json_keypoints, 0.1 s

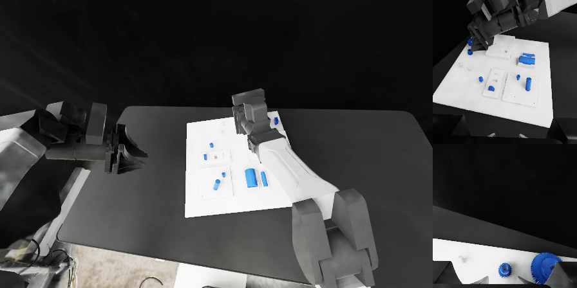R 637 -17 52, 84 31 -44, 34 -94 0, 37. L 389 243 177, 30 -78 -56, -93 -37 2, 31. Camera 188 -39 598, 53 17 -83, 13 -98 -12
{"right": {"points": [536.1, -53.6, 104.9, 627.4, 10.2, 52.0, 647.0, -43.3, 52.1]}, "left": {"points": [353.0, 336.3, 243.4, 365.2, 233.6, 177.2, 412.8, 252.8, 176.1]}}

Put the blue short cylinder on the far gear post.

{"right": {"points": [537.4, -53.4, 103.4, 629.6, 9.5, 51.0, 648.8, -44.5, 51.2]}, "left": {"points": [353.1, 336.3, 243.2, 364.8, 233.5, 177.1, 413.1, 252.9, 175.9]}}
